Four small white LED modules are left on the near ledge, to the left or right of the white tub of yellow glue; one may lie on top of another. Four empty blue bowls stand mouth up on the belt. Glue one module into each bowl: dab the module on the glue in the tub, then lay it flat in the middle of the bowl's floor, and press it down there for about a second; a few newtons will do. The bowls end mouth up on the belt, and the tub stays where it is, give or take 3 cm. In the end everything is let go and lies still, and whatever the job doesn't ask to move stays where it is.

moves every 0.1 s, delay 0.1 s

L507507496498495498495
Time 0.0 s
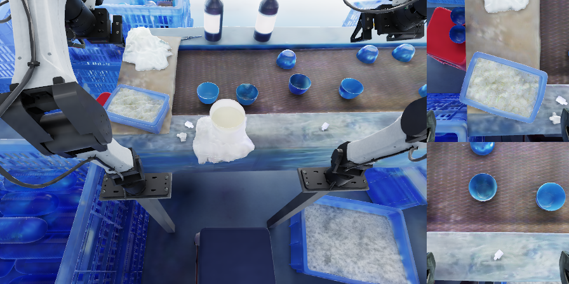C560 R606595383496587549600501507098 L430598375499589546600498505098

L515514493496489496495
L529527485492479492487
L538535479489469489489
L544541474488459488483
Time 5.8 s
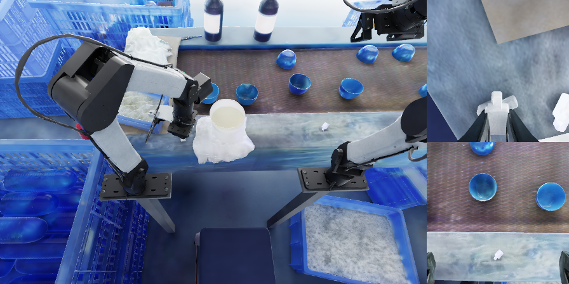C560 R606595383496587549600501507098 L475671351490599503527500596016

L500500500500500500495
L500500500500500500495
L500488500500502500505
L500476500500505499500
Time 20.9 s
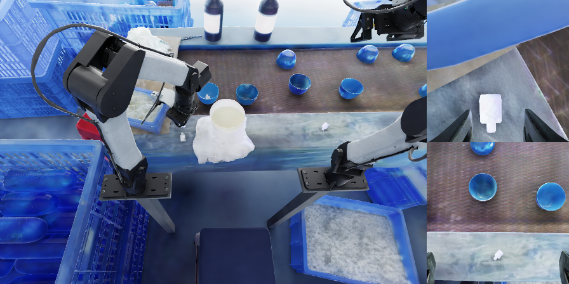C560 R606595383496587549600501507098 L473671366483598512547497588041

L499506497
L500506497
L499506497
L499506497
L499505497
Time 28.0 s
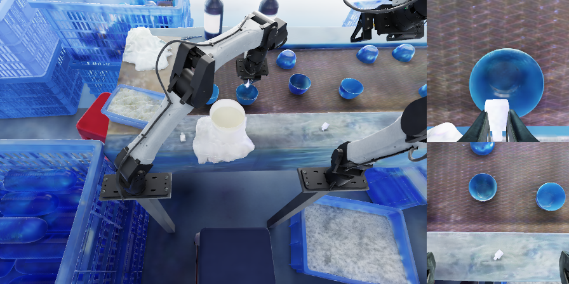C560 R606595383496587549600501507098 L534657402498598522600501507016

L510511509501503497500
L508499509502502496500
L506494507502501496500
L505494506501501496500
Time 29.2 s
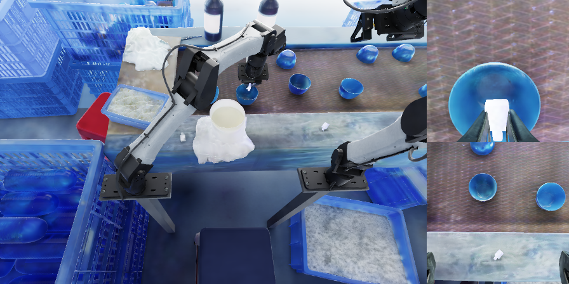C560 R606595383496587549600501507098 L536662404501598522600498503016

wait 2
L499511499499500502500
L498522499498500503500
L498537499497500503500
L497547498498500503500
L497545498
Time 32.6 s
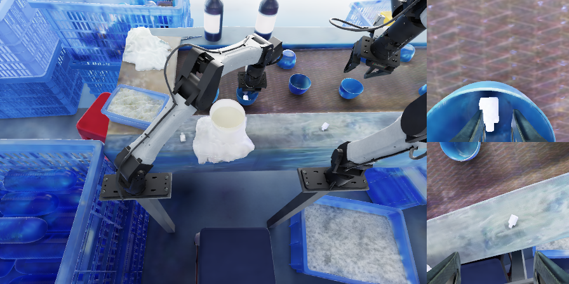C560 R606623373495599516592510463051 L538671406502597522600498503023

R503565483479533500488 L484421494506491497500
R504570486487523498494 L459423494503488501500
R504573490494514497500 L435428497500486505500
R503568495499507497500 L414446497498485506500
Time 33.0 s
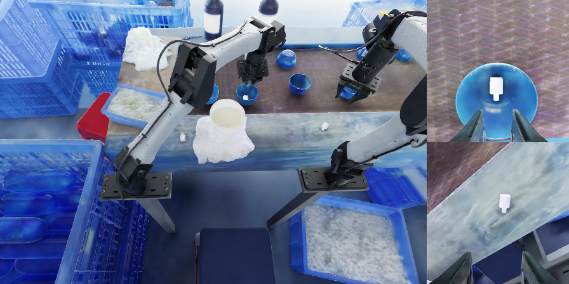C560 R606643367496600498581503441040 L534655405503597524600495508023

R504560503503504497500 L402464495498484508500
R505544510504502497500 L402474492500486506500
R505533510504502497500 L413471497505488503500
R504518508503501497500 L419469500508490501500
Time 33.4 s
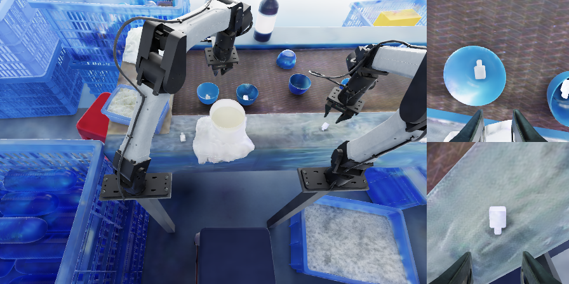C560 R606663366496600497579502438040 L499646403491598517596505527023

R504509504502501497500 L420468502509490501500
R503504500 L419470501508491501500
R502504496498501498500 L418472500508491502500
R501504493497501498500 L417474499507492502500
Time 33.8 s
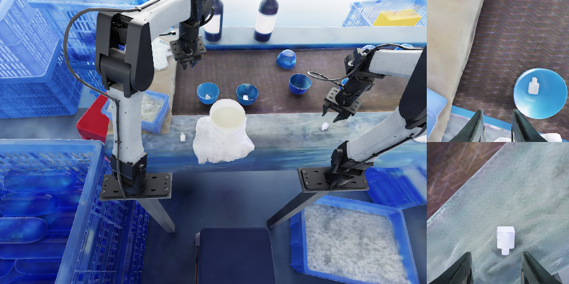C560 R607664369497600502578504438040 L472638404489597521591502540023

R501504492496501498500 L417474497507492503500
R501503492496500499500 L418475496506493503500
R500501494497500499500 L419475495506493503500
R500501495 L427477495505494502500
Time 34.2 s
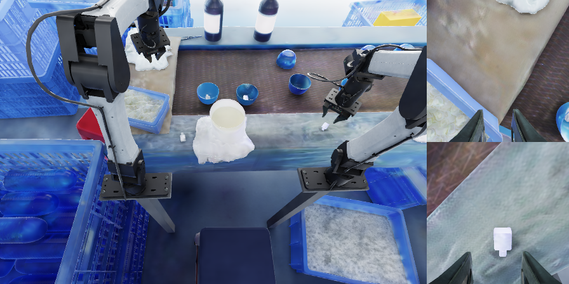C560 R607665368498600501578502437040 L443632404484596524585502553023

R499500496 L434479494505495502500
R500500497 L454482496504498501500
L469481498505500501500
L487481501505502501500
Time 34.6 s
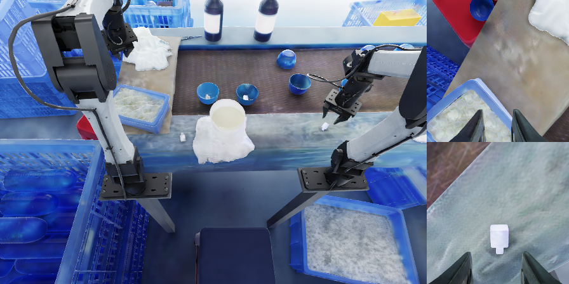C560 R607665367499600499578500437040 L424630403481595522580502559023

L497485500505503500500
L503487500504503500500
L502488499504502500500
L502488499504501500500
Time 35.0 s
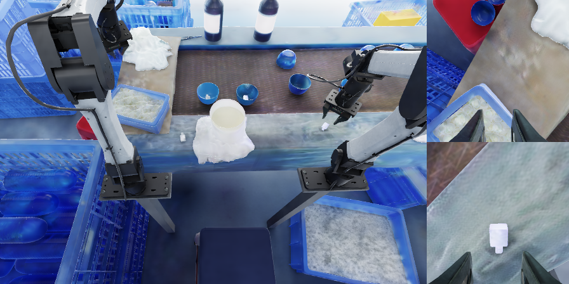C560 R607665367499600499578500437040 L422629403481595524582502558023

L501488499504500500500
L501489499504500500500
L501491499
L500496500
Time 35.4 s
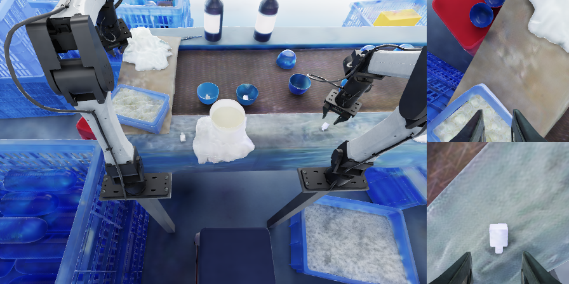C560 R607665367499600499578500437040 L422627403481595526582500557023

hold
L500503500
L500503500
L500503500
L500503500
L500503499
L500503500
L500503500
L500503499
L500503500
R500508505503500500500 L500503500
R501515509506499500500 L500503500
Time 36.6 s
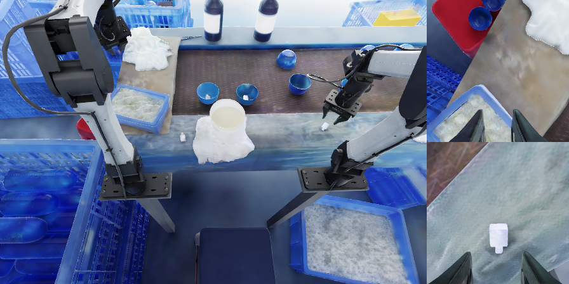C560 R607665367499600499578500437040 L422625403481594528582499557023

R501519507505499500500 L500503500
R500517505504499500500 L500502500
R499513502501499500500
R499512498499499501500
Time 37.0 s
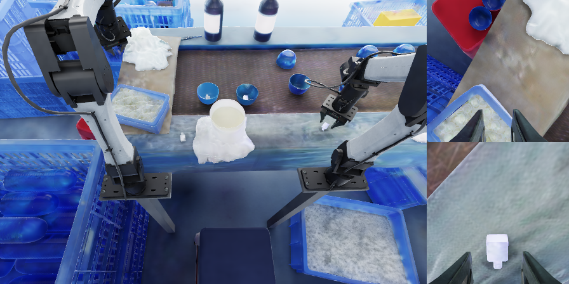C560 R607671366499600500578501437040 L422625403481594528582499557023

R499508499
R499504500
R499501502
R500500503
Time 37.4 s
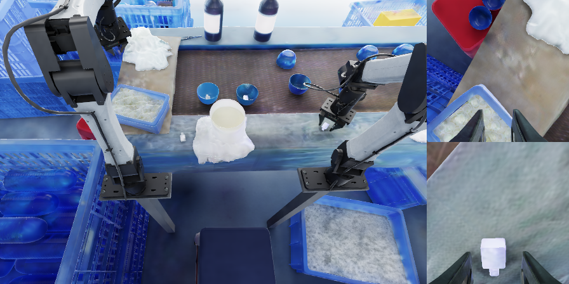C560 R607673365499600498578500437040 L422626403481594528582500557023

R500500503
R499500502
R499500502
hold
hold
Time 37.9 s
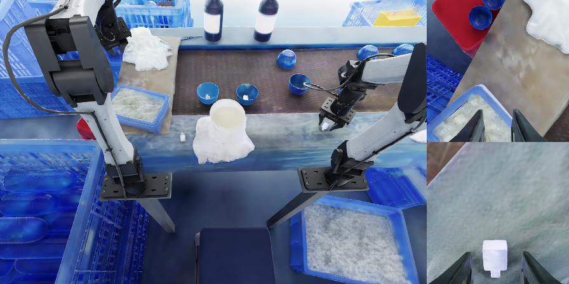C560 R607673365499600499578500438040 L422626403481594527582500557023

hold
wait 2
R500500500500500500495
R500500500500500500495
R500500500500500500490
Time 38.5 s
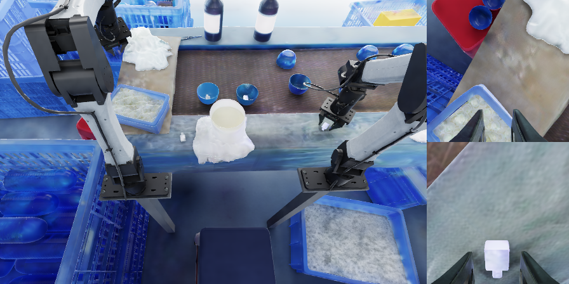C560 R607673365498600499579501438035 L422626403481594527582500557023

R500500500500500500490
R500500500500500500490
R500500500500500500490
R500500500500500500490
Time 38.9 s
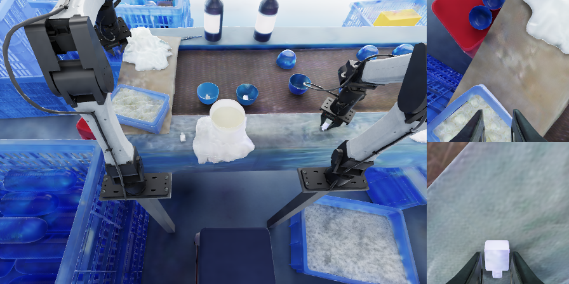C560 R607673365498600499579501438020 L422626403481594527582500557023

R500500500500500500490
R500500500500500500491
R500500500500500500492
R500500500500500500495
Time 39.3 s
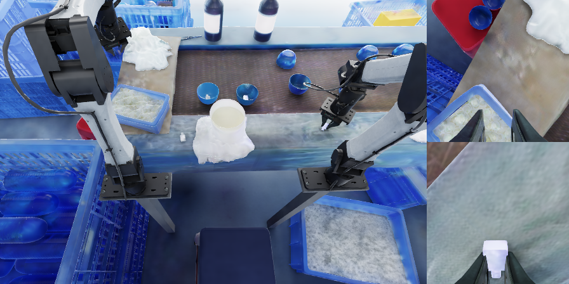C560 R607673365498600499579501438016 L422626403481594527582500557023

R500500500500500500505
R500488500
R500476500
R492453500500499499500
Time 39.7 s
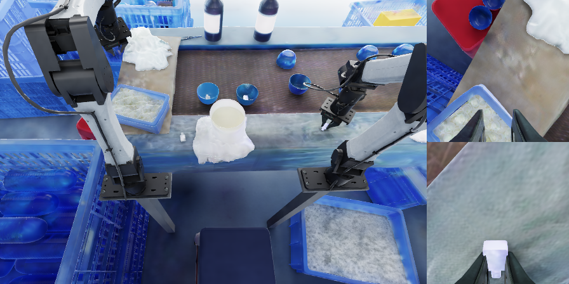C560 R606673365498600498579501438016 L422626403481594527582500557023

R484434502501498499500
R459438497
R437451487497499500500
R423467478494501500500
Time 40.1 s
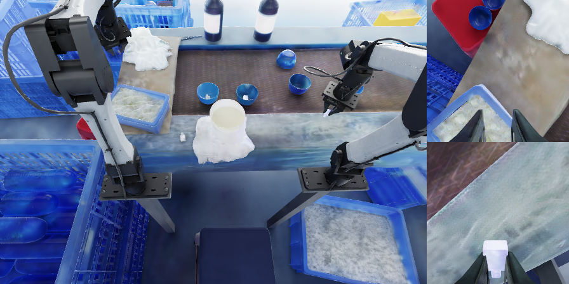C560 R595654368498600503584504445016 L422626403481594528582500557023

R422472479495505499500
R423472485497509499500
R423473489498510499500
R423474491498511499500
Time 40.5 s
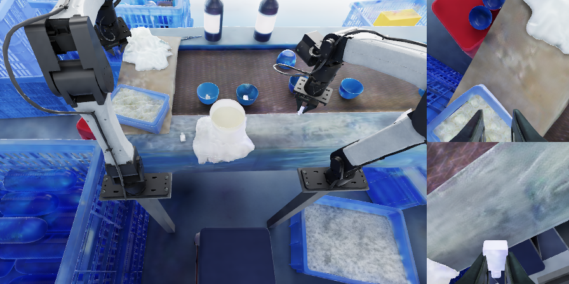C560 R571647363498600500587502451016 L422626403481594527582500557023

R422475490498510498500
R422474490499509498500
R423475490499508498500
R424476489499507498500
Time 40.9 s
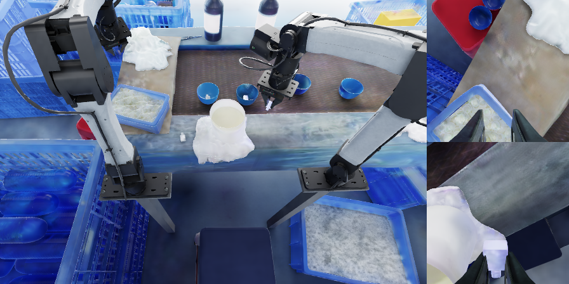C560 R542639361498600500587502451016 L422626403481594528582500557023

R426477489498507497500
R443507489498506496500
R461537489498506495500
R487555491497506494500
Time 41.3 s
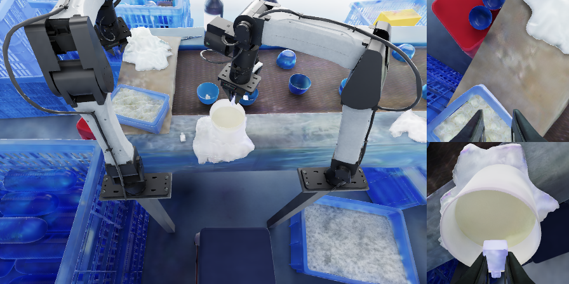C560 R517636359496600500587503450016 L422626403481594528582500557023

R493557497499505497500
R494542501501504500500
R491529503502503502500
R490519504503502503500
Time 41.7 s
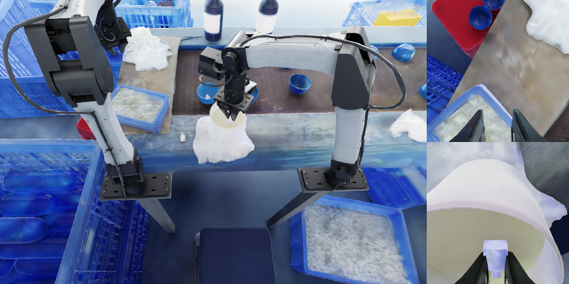C560 R516653357502600497585497447016 L422626403481594528582500557023

R493518502
R496514501
R497509500
R498509500
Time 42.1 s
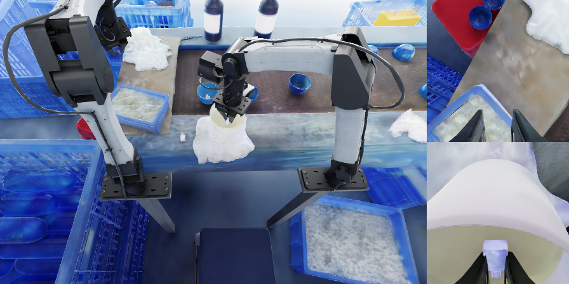C560 R516655358500600498585499447016 L422626403481594528582500557023

R498509500
R498509499
R498509499
R498508499
R499508499
R499509499
R499508499
R499508499
R498508499
R498508499
R499498499
R499487499
R498468500
R497449500
R507436505500499499500
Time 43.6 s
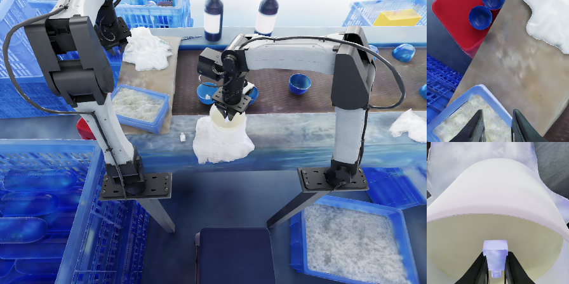C560 R514651358498600499584501446016 L422626403481594527582500557023

R521433507499498496500
R547456519498498493500
R566477532497497493500
R578497541497497493500
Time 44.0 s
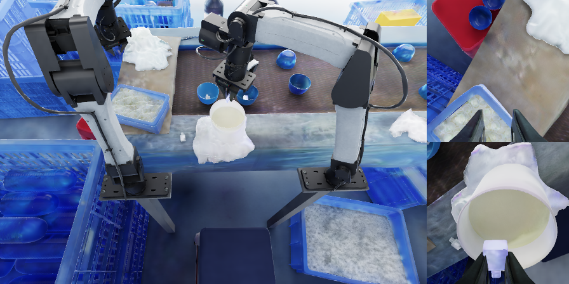C560 R517634364495600501584504447016 L422626403481594527582500557023

R576500543498495496500
R568499543501492499500
R562499544502490501500
R560501546503490502500
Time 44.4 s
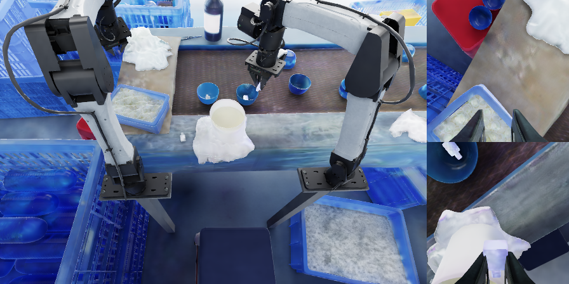C560 R542637379501600496583496444016 L422626403481594527582500557023

R560501548503490502500
R560503548503490501500
R559505549503489501500
R558509551502489500500
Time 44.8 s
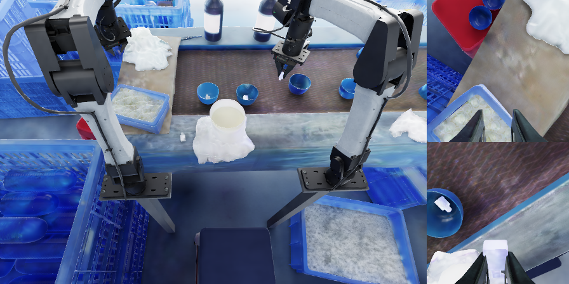C560 R563639395499600497584499446016 L422626403481594527582500557023

R558510553502490500500
R556518551502490500500
R554525548502490500500
R539538535501491500500
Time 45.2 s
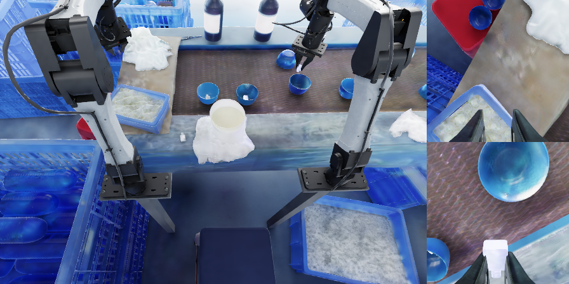C560 R583646411498600497586500449016 L422626403481594527582500557023

R525546526502492500500
R511539516503494499500
R502532510503495499500
R500517509503497499500
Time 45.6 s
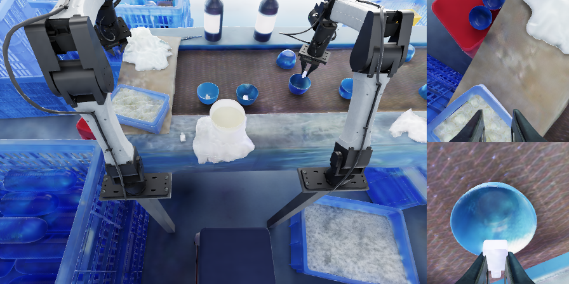C560 R592659417498600496588500452016 L422626403481594527582500557023

R500507508503498499500
R500502506
R501502503
hold
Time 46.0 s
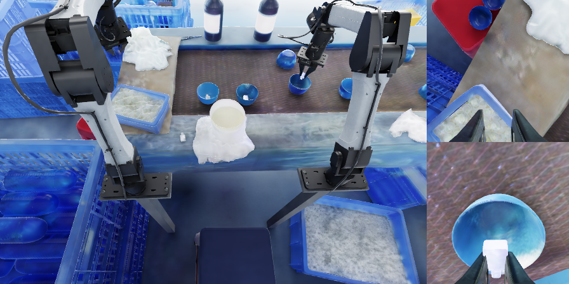C560 R592662419498600499588501453016 L422626403481594527582500557023

hold
hold
hold
hold
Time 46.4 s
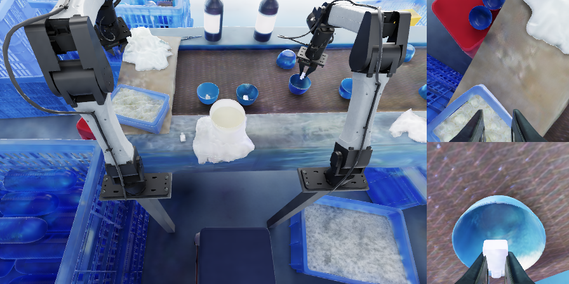C560 R592662419498600499589501454016 L422626403481594527582500557023

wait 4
R499498500
R498509498
R498520496
R498534496
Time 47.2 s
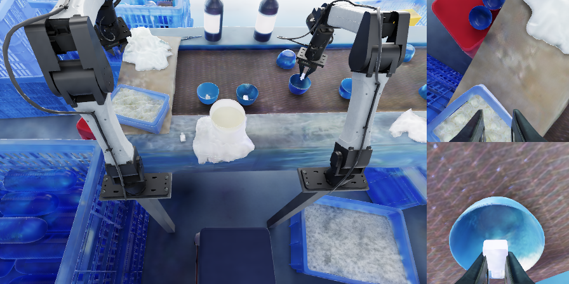C560 R592664419499600498589500454016 L422626403481594527582500557023

R499542498
R499537503
R499530506
R499521506503500501500
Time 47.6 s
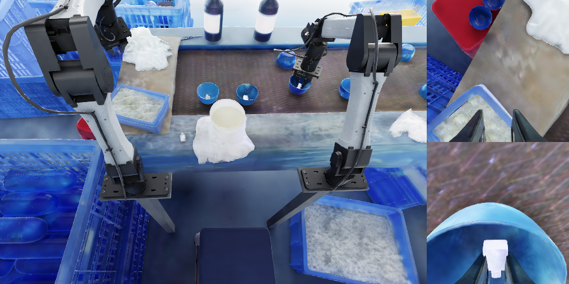C560 R592676416499600495589498455016 L422626403481594527582500557023

R499517505
R499517500501500501500
R500518496499500501500
R500515496
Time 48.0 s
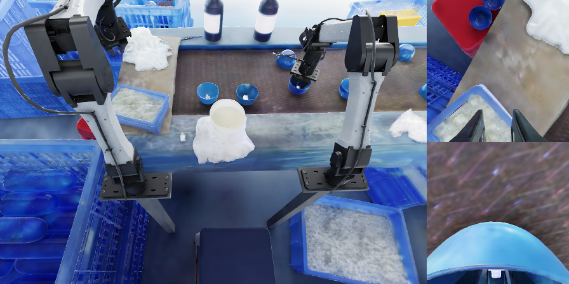C560 R592679417499600497589500455016 L422626403481594527582500557023

R499515495
R500515494
R500515494
R500515494
R500515494
R500515494
R500515494
R500515494
R500515494
R500515494
R500515494
R500515494
R499507497499500501500
R499498500500500501500
R499499500500500501514
R499499502501500501507
R499499502
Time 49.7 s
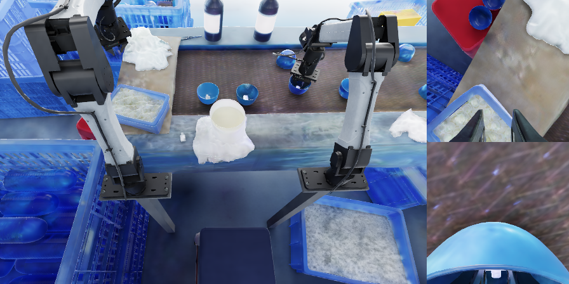C560 R592679417499600497589500455023 L422626403481594527582500557023

R499499502
hold
R499499502
hold
R499488502
R499477501
R499458501
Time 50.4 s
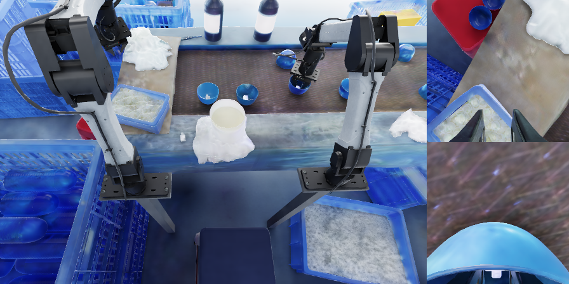C560 R592679417499600497589499455023 L422626403481594527582500557023

R499442501
R497424498502496501500
R495412494502492501500
R474420478502488501500
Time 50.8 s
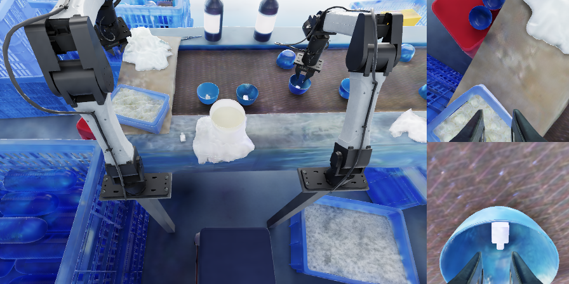C560 R592666420499600498590500456023 L422626403481594527582500557023

R453434462500486501500
R435456447498487500500
R429472444497489500500
R432483446498492500506
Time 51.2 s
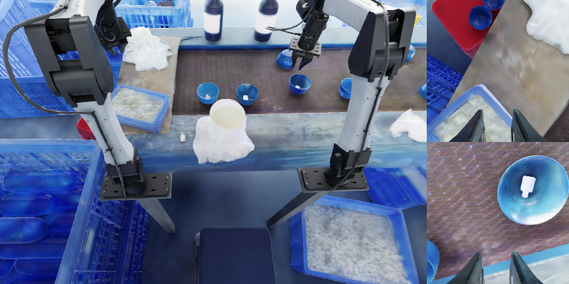C560 R572647409499600501597501475023 L422626403481594527582500557023

R435486451499495500506
R436485453501496500505
R435483454502496501500
R437482454502496501500
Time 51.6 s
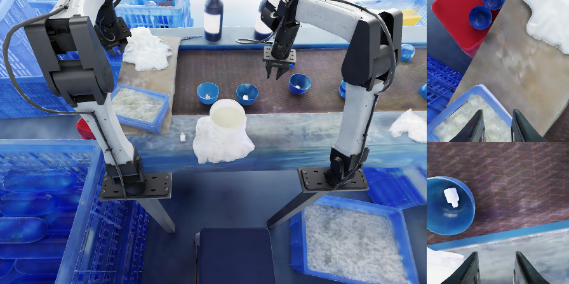C560 R548645394499600499599500488030 L422626403481594527582500557023

R438482455502497500500
R437480458503497501505
R435482460503497501505
R437491459501497498500
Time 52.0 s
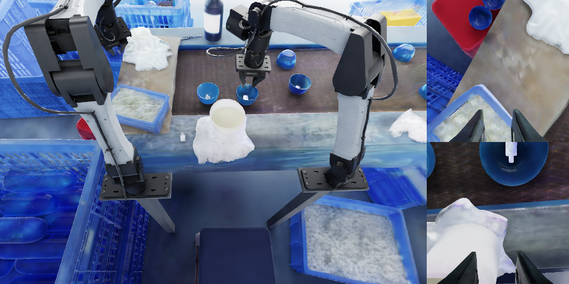C560 R527640381497600502600503499033 L422626403481594527582500557023

R439496459500497496500
R440496459501497497500
R441494459502496499500
R444500459503495501506
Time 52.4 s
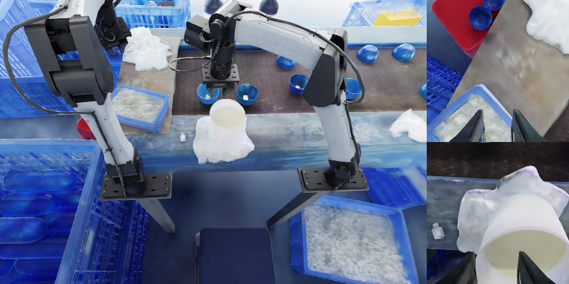C560 R499638365494600503599506512034 L422626403481594527582500557023

R445509460504494503506
R454532466503496500500
R459550473502498499500
R473561486501501496500
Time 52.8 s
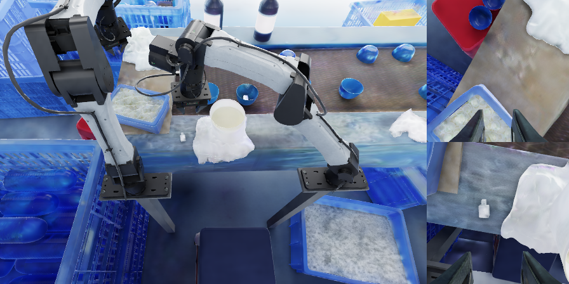C560 R481645351491600504597508522040 L422626403481594527582500557023

R481564497501503497500
R491551504501504496500
R494538506501504497500
R494520506502503499500
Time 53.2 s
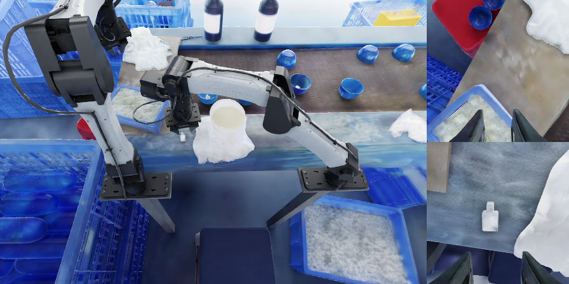C560 R478662349497600502597502523040 L422626403481594527582500557023

R496508506502503501500
R496498506503503502500
R497496505503503502500
R499496505502503501500
